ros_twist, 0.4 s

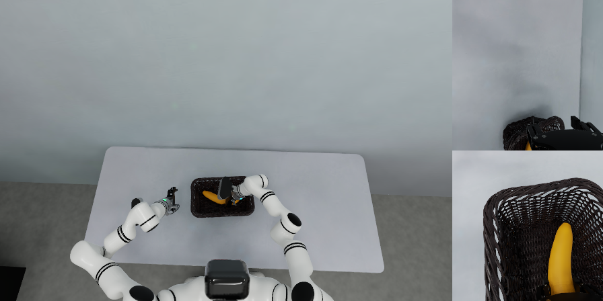R 410 -14 38, 3 40 -92, 98 -19 -5, 40. L 388 203 197, 45 -11 -89, 89 -4 45, 61. Camera 57 -10 1371, 42 -1 -91, -4 -100 0

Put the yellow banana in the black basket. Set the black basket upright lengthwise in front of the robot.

right_twist: {linear: {x: 0.002, y: 0.001, z: -0.004}, angular: {x: 0.00, y: 0.00, z: 0.00}}
right_gripper: {position: 0.000}
left_twist: {linear: {x: 0.003, y: 0.014, z: -0.002}, angular: {x: -0.01, y: -0.01, z: 0.00}}
left_gripper: {position: 0.062}
